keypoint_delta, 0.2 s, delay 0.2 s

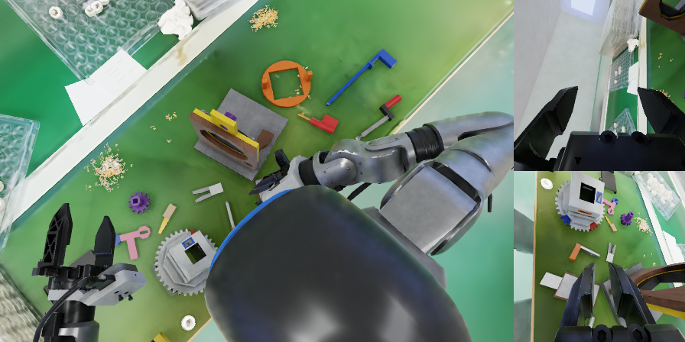R 2 657 83, -73 64 -23, -54 -35 77, 17. L -227 532 38, 0 14 99, 29 95 -13, 75. Camera 765, 0 98 19, 100 0 0

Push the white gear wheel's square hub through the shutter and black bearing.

R459515479516490462519511458 L486509505503497504546479498
